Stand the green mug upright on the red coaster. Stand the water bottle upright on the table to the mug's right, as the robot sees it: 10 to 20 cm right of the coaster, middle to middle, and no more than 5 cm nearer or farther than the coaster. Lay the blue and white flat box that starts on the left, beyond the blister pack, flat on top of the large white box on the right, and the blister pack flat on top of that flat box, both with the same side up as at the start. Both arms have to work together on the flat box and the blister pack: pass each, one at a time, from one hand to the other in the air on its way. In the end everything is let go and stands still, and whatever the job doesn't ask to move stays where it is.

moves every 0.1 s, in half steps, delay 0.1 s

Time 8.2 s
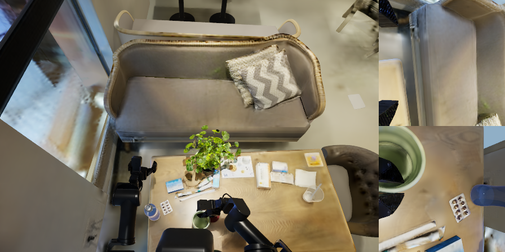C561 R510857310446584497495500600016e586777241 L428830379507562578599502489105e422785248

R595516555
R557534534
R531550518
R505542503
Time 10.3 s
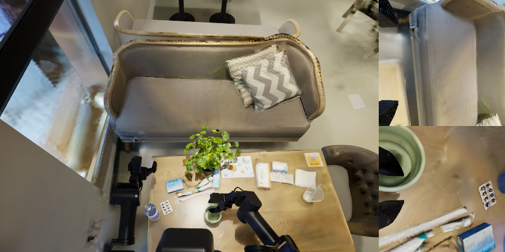C561 R523867317448585497496500600039e588776246 L428830379507562578599502489105e422785248

R500448500
R502430500
R475410498501500506506
R450400493501500510506
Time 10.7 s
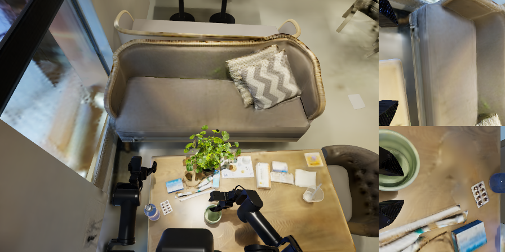C561 R522854317447585497496501600040e589775245 L428830379507562578599502489105e422785248

R406432489500500516518
R377470486501500522515
R359492478499498524524
R362494480497498523517
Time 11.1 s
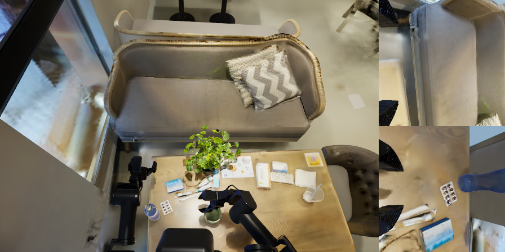C561 R500846315436577498496500600059e583778244 L428830379507562578599502489105e422785248

R362496482497498523524
R362494484499498522517
R368496483499500520523
R372496482499500520516
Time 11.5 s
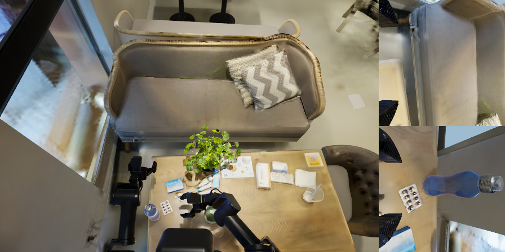C561 R473845312425566497496500600085e569784245 L428830379507562578599502489105e422785248

R392496483499498518518
R411498487498498514512
R442498492499500508510e485500522
R461498494499500506506e501496524
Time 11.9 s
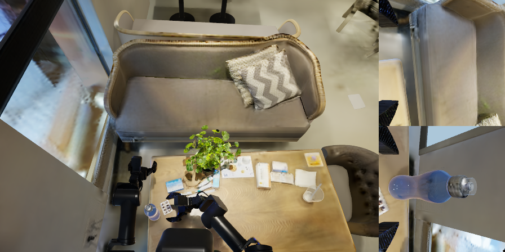C561 R454844309419558497496500600103e560786246 L428830379507562578599502489105e422785248

R488502498
R496502499
hold
hold
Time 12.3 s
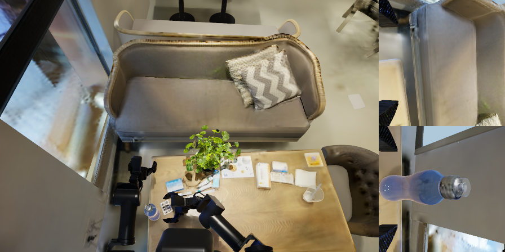C561 R452844309418558496496500600106e559786249 L428830379507562578599502489105e422785248

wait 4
R492504499
R484508498
R467520497
R455528496e478498529
R443538494500498500491e469496539
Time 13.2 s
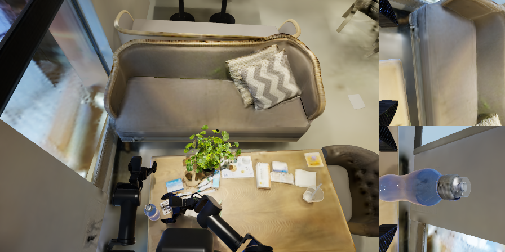C561 R446848309418557497497501600106e555786251 L428830379507562578599502489105e422785248

R439542497502498500491
R445538496500498500486
R457532494500498498490
R474522500500500498492e484492531
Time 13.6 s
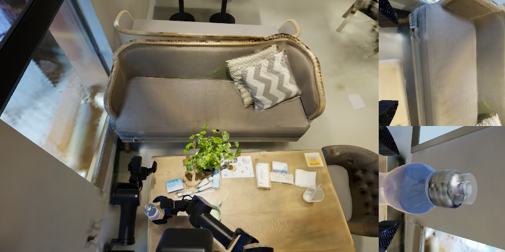C561 R436855308418557496496500600093e548785257 L428830379507562578599502489105e422785248

R482514499e496492531
R496510501
R500504498
hold
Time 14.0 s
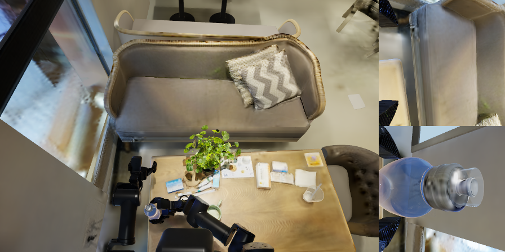C561 R433857308418557496496500600089e546784260 L428830379507562578599502489105e422785248

hold
hold
R500500500500500500460
R500500500500500500460
R500500500500500500460
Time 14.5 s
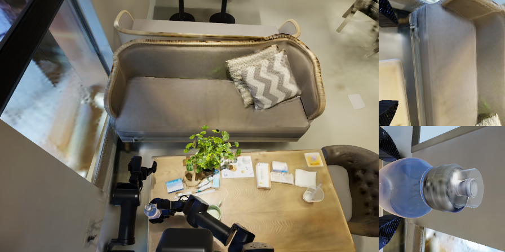C561 R433857308418557496496500600063e546784260 L428830379507562578599502489105e422785248

R500500500500500500460
R500500500500500500460
R500500500500500500460
R500500500500500500460
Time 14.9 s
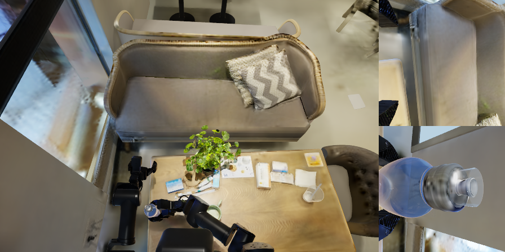C561 R433857308418557496496500600063e547784260 L428830379507562578599502489105e422785248

R500488500
R500474500
R498452500
R496440501e530496512
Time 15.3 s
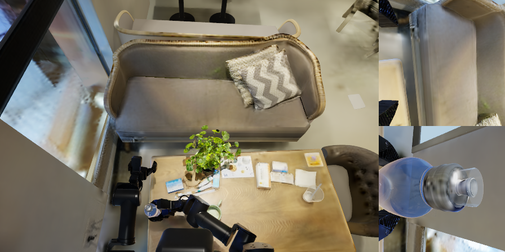C561 R434853308419558496496501600063e549784260 L428830379507562578599502489105e422785248

R494444503e529494518
R496456503
R496474501
R496488501
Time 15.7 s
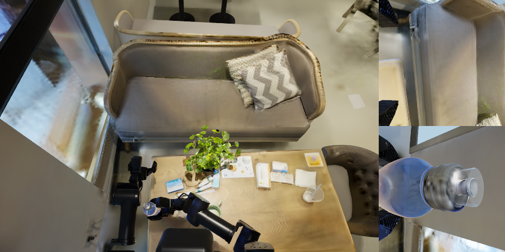C561 R434845308418558497496500600063e552783262 L428830379507562578599502489105e422785248

R498496500
R498496500
R498496500
R498496500
R498496500
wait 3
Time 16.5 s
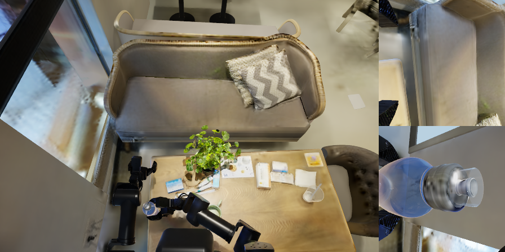C561 R433844308418558496496500600063e554783261 L428830379507562578599502489105e422785248

hold
R512496502500504500490
R523494507500506500490
R552488513500514500490
R574484520500520500490 Le474494500
R603476526500528500490e587494457 Le468492501
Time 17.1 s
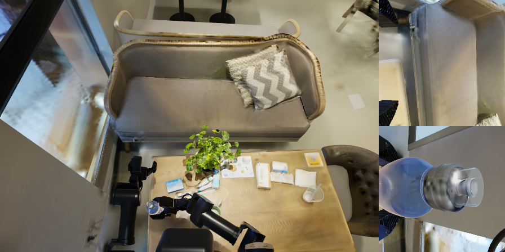C561 R442842310418557503504500600063e561783257 L428830378507562578599501490105e421785248

R621470529500532500490e595488446
R634468529500534500490 L504500499
R636468529500536500490
R639470526500536500490 Le472492502
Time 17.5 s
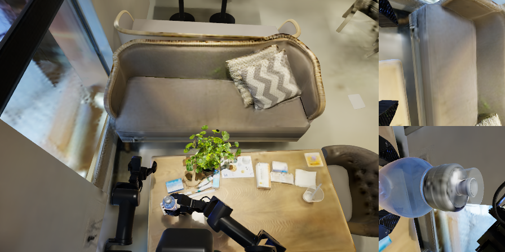C561 R467835317421557523528500596063e578780245 L428830378507562578599502489105e418784248

R641470526500536498490 Le470492502
R645476521500536498490 L502504498498504502500
R644476519500536500490e550460412 L511508494498508500500
R647482513500536498490e541456409 L518518485496518503500
